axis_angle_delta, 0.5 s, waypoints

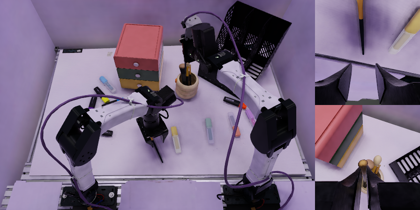R 485 -72 264, 85 32 -43, 36 -93 2, 7. L 185 45 81, -2 -2 -100, 39 -92 1, 41. Camera -184 20 942, 53 2 -85, -1 -100 -3

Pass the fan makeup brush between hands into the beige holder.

right position: 0.0 -0.1 -0.9; rotation: -0.99 0.14 0.00 1.8; gripper: 0.0
left position: 0.1 0.3 0.1; rotation: 0.88 -0.47 -0.01 1.4; gripper: 4.1
